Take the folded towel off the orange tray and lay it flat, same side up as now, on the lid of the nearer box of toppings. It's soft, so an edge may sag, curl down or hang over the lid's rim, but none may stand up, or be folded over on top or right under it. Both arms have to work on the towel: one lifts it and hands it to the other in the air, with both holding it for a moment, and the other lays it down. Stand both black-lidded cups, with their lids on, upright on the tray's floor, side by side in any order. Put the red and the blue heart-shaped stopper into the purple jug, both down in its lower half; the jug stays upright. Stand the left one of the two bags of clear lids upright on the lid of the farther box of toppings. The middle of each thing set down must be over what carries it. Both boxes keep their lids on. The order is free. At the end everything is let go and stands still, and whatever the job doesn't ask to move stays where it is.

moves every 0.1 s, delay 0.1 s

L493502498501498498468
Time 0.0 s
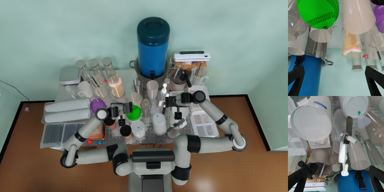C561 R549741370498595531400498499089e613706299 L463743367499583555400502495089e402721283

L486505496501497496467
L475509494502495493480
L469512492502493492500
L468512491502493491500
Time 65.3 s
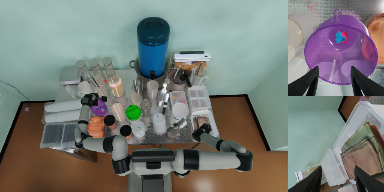C561 R616791345564556553459583462047e606691277 L396802403497599513500513401057e410736307

L498491478498494488524
L497497474497493485512
L497498473498493484500
L498497474498493483500
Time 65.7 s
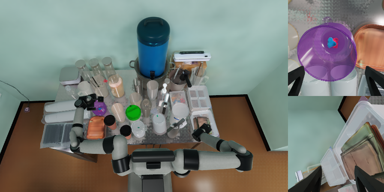C561 R616791345564556553459583462047e606691277 L396797396515598513511511401089e405733300

L499498474498494483500
L499499475499494484500
L499500474500493484500
L501502473500494484500
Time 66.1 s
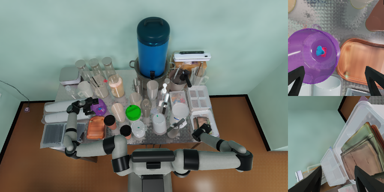C561 R616791345564556553459583462047e606691277 L397796387538591516523507403089e402728294

L503503474501494484500
L504505474502494484500
L504508472502494485500
L506511471502493485500
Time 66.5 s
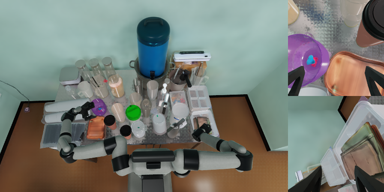C561 R616791345564556553459583462047e606691277 L399795379555580523531506405089e400722289

L506509473503492485500
L507509474505493485500
L509510475506493485500
L509513475506492485500
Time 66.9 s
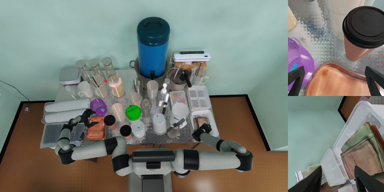C561 R616791345564556553459583462047e606691277 L404799368571561535542504409089e400717287

L508513476505492487500
L504509484503494492500
L504506488503496493500
L505505490504496493500
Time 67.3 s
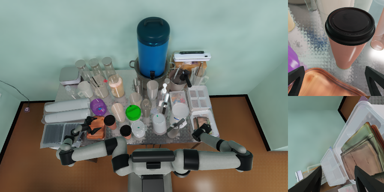C561 R616791345564556553459583462047e606691277 L408803360576547545550502414089e400720285

L504506489503496493500
L503509487501497494500
L502506490502497495500
L501502494501499497500
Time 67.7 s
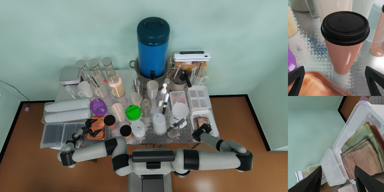C561 R616791345564556553459583462047e606691277 L410804357577537551555502416089e400723284

L501503493500499497500
L502504493501499497500
L503506490501498496500
L503506490501498496500
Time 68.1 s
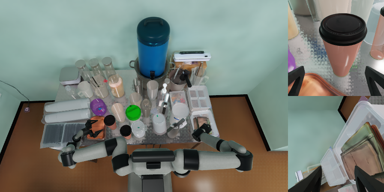C561 R616791345564556553459583462047e606691277 L410805356577534554556502417089e400725284

L501504493
L500501496
L499501497
L499501497
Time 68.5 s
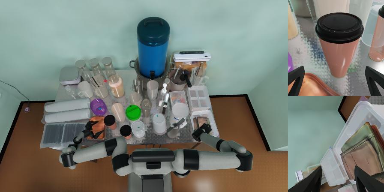C561 R616791345564556553459583462047e606691277 L411806354577530556558501419089e401726283

L499500497
L499501497
L499501498
hold
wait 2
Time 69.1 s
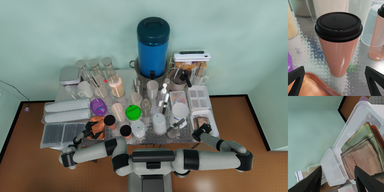C561 R616791345564556553459583462047e606691277 L411806354578530555558501418089e401727283

L504503501
L508505503
L517510509
L524514513
L530513517
L528510517
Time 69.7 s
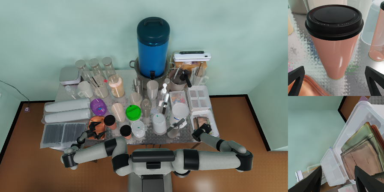C561 R616791345564556553459583462047e606691277 L417812355578532555558500418089e401730283

L518504515
L515501514
L514502513
L515500512
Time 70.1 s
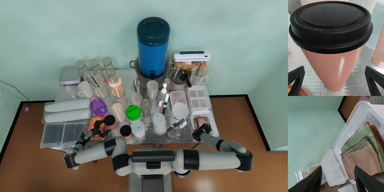C561 R616791345564556553459583462047e606691277 L424815360578531555558500418089e401733283

L512500510
L509500509
L506499508
L506499507
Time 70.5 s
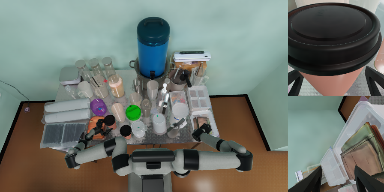C561 R616791345564556553459583462047e606691277 L428815362578531555558500418089e402735283

L507500508
L509500509
L509499508
L507499506
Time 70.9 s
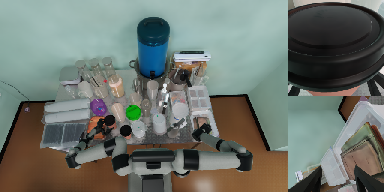C561 R616791345564556553459583462047e606691277 L430816364578531555558500418089e402736283

L504498505500500500492
L502498504500500500492
L502498504500500500485
L502498504500500500485
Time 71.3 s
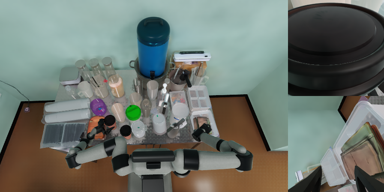C561 R616791345564556553459583462047e606691277 L430816364578531555558500418081e402736283

L502498504500500500485
L502498503501500500485
L501499502501500500492
L501499501500500500492
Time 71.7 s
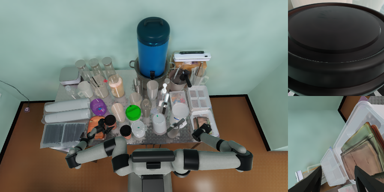C561 R616791345564556553459583462047e606691277 L431816365578531555558500418075e402736284

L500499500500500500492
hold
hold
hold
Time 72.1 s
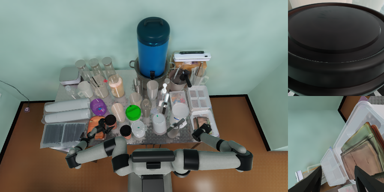C561 R616791345564556553459583462047e606691277 L431816365578530555557500418074e402736284

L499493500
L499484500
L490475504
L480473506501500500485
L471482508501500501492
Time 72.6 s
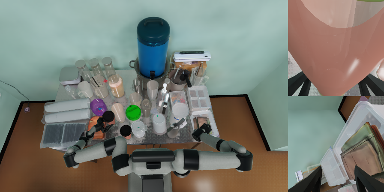C561 R616791345564556553459583462047e606691277 L429809366577530556558500419062e401731284

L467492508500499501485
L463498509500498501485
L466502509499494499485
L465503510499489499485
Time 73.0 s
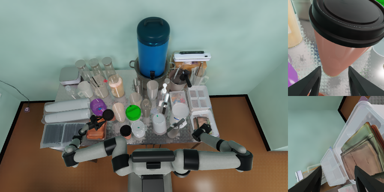C561 R616791345564556553459583462047e606691277 L416805370576531558560501420037e401730285

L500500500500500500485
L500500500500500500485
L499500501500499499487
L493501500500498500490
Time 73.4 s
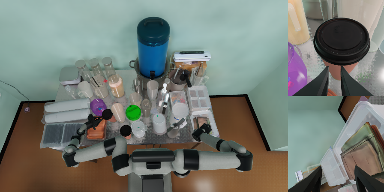C561 R616791345564556553459583462047e606691277 L412805372573530561564501423013e401731285

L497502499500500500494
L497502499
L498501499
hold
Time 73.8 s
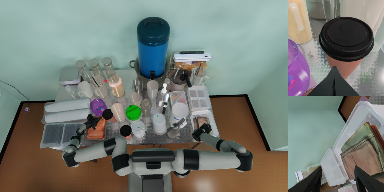C561 R616791345564556553459583462047e606691277 L411805372572530562565501424000e401731285

hold
hold
hold
hold
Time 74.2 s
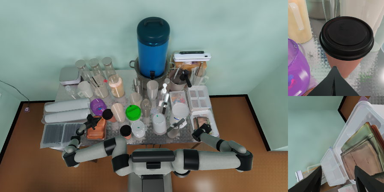C561 R616791345564556553459583462047e606691277 L411805372573530562565501424000e401732285

L500501499500500499540
L500502499501500499540
L501504498503501497540
L502506497504503495540
L502509496504503493540
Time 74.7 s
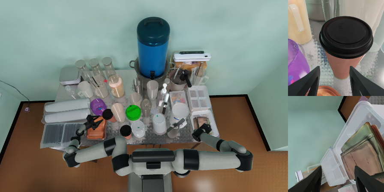C561 R616791345564556553459583462047e606691277 L410806371574527562564501423050e402735285

L503510495504502492532
L502510495505502493516
L502509496505502494506
L502505498503501495500
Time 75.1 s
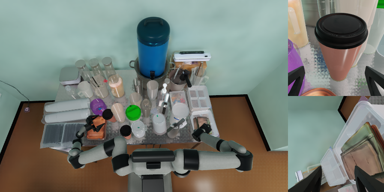C561 R616791345564556553459583462047e606691277 L410809370578516560561500421089e404745284

L503505498503502495500
L501505498504502495500
L501506498503501495500
L504505498502501496500
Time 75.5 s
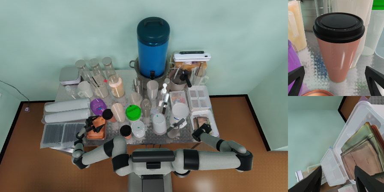C561 R616791345564556553459583462047e606691277 L410811369581508559559501419089e407753284

L501504499502501496500
hold
L501502501
L502499501
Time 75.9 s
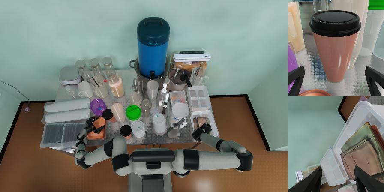C561 R616791345564556553459583462047e606691277 L411813367581504558558501419089e410758285

hold
hold
hold
hold
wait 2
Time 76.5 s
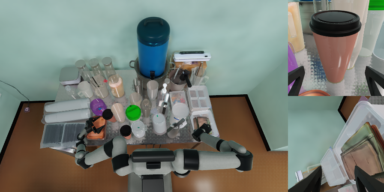C561 R616791345564556553459583462047e606691277 L411813368581503558558500419089e410758285

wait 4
L504500503
L507501505
L516502512
L523505515
L527504517
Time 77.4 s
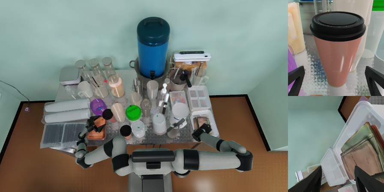C561 R616791345564556553459583462047e606691277 L414813371581504558558501419089e410757286

L524503515
L516502510
L513501508
L512502508
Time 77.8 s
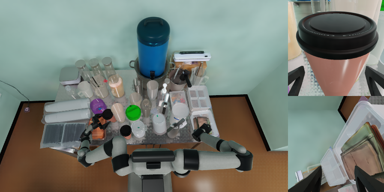C561 R616791345564556553459583462047e606691277 L421813376581503558558500419089e411758287

L513502507
L511502506
L509502504
L508502504
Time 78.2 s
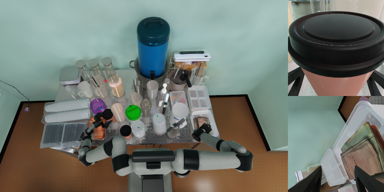C561 R616791345564556553459583462047e606691277 L425813379581503558558500419089e411758289

L508502504
L508502504
L507502503
L505501502500501500492
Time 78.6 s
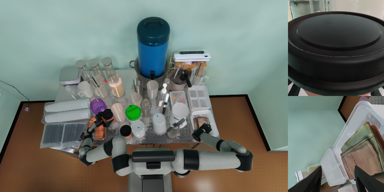C561 R616791345564556553459583462047e606691277 L427814380581503558558500419089e412759289

L503501501500501500492
L502502500500501500485
L502503499500500501485
L502503498499500501485
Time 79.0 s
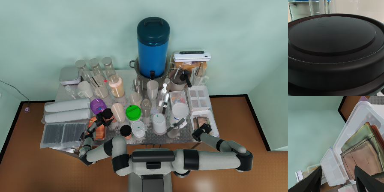C561 R616791345564556553459583462047e606691277 L428813381581502558558500418078e412759290

L500502499499500501485
L501502499500500500492
L501502499500500500492
L501501499500500500492
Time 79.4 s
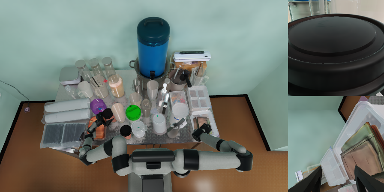C561 R616791345564556553459583462047e606691277 L428813381581503558558501419077e412759290

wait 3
L498498499499500501490
L496495498
L491487498498500503490
L487480498498500504490
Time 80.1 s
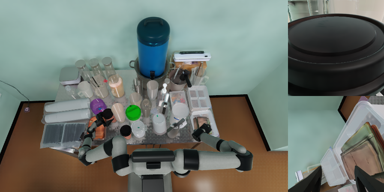C561 R616791345564556553459583462047e606691277 L428813381582504557557501418077e411758289

L478478497497496504490
L472480497497493504490
L466489495496489504490
L463496494497487504490
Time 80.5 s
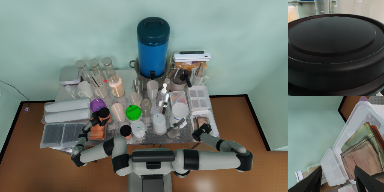C561 R616791345564556553459583462047e606691277 L420805379578512562562501422077e405745287

L474498495498490503490
L474499499500491501490
L471499502501490500490
L471502501500490500490
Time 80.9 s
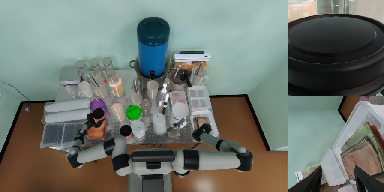C561 R616791345564556553459583462047e606691277 L409806377568517571572500431077e403740285

L475504503501492500490
L479505504502494500490
L484506503501495499490
L494509500
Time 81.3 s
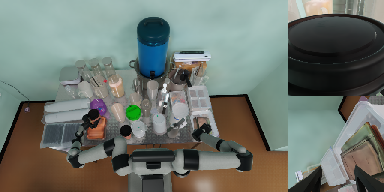C561 R616791345564556553459583462047e606691277 L400807377561517577579501438077e403743284

L496508501
L497507501
L498507500
L498505501
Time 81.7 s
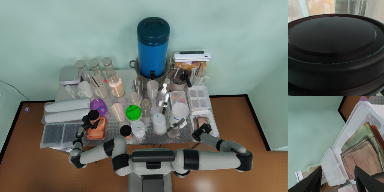C561 R616791345564556553459583462047e606691277 L398811377560516579580500440077e405747285

L498505501
L498506501e503511497
L498504501e503509497
L499502500500499500515
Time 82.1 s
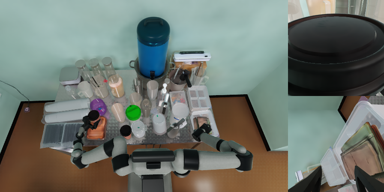C561 R616791345564556553459583462047e606691277 L397813378559516579580501440077e406751284

L500503499499500500515
L500502499500500500512
hold
hold
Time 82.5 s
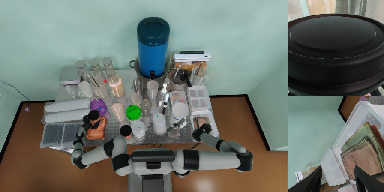C561 R616791345564556553459583462047e606691277 L398814378560516579580501440089e407752284

hold
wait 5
R499496503500501502540 L497499496
R498492505500501504540 L494497492
R495481511501502508529 L487495482
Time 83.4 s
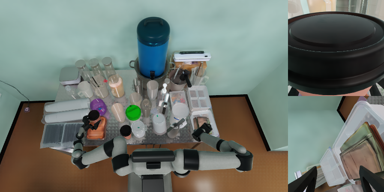C561 R616790345563557552458582461071e606690276 L397814377559516579580500440089e406751284

R493471519503503510509 L481491476
R495478514503503507500 L489494484
R495481511502503507500 L491494485
R493479511501504511500 L489491481
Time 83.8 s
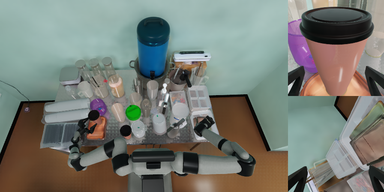C561 R614781352559560553449579466089e605688272 L390814369558518580581500441089e405749281

R494475516503503510500 L486493480
R494472518503503509500 L498495481500502500500
R492474515501504511500 L509494481500503500500
R494478513502504509500 L512496482499504500500
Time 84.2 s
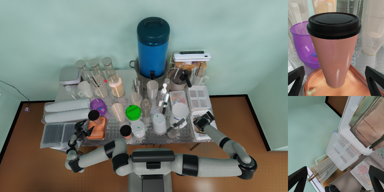C561 R609773357550570551435569469089e604686269 L388810361559516579580501440089e403745279

R493476515503503508500 L520498483499505500500
R489480512501503510500 L530497484500505500500
R489480512500503510500 L534497485501505500500
R486478515501503509500 L531498485500505501500
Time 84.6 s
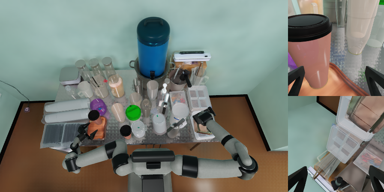C561 R606764363543575550424560475089e604685269 L397810354564516575576500435089e401738279

R482481512500503509500 L532498485500505501500
R481482512500502508500 L533497485500505500500
R480482512500502508500 L533497484500505500500
R478484511499502509500 L533497484500505500500
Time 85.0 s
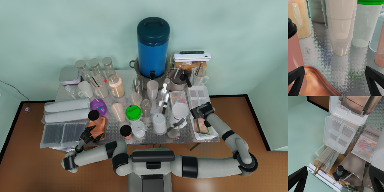C561 R600757367536579549417551478089e603683271 L408810349568517571572500431089e401734280

R477484510499502508500 L533497484500505500500
R475484510499502507500 L533497484501505499500
R472486509499502507500 L533497484501505499500
R472486509499502508500 L533498484500505500500
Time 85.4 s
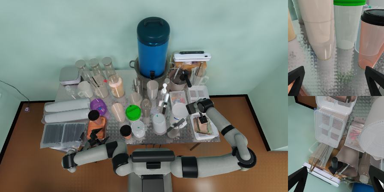C561 R590751371527584546410540480089e602681276 L422809342573517566567501425089e401730280

R474487507499501507500 L532497485500504500500
R478488507499501506500 L527496487500503499500
R481491505499501505500 L522497490500503499500
R485493505499501503500 L517497493500503500500
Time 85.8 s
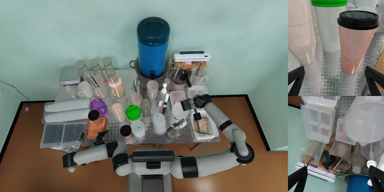C561 R578746374518588544406529482089e601679281 L435809336578517561562500421089e400728281

R487494504499501503500 L515497494
R492495503 L509499497
R495496502 L508499498500501500500
R495496501500500501500 L508498498
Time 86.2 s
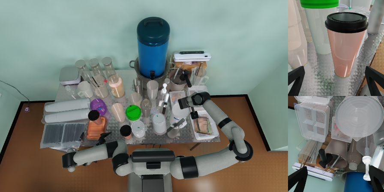C561 R574744375516589543405525483089e600679283 L440809333579517559560500420089e401728281

R494496501 L509498498
R495496502500500501500 L507499498500501500500
R495496502500500501500 L507499499
R495496502500500501500 L507498499
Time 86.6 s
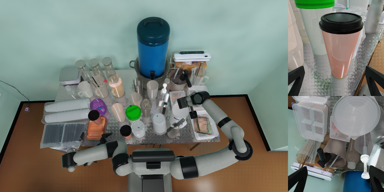C561 R572743375514589542404523483089e600678284 L442809332580517558558500419089e401727281

R495496502500501501500 L508498498500501499500
R497497501 L505499499
R499498501 L503499500
L502499501
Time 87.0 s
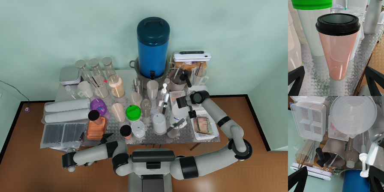C561 R571742375513590542404522483089e599678284 L444809331580517557558500418089e401727281

L502499501
L502499501
L503499501
L502499501
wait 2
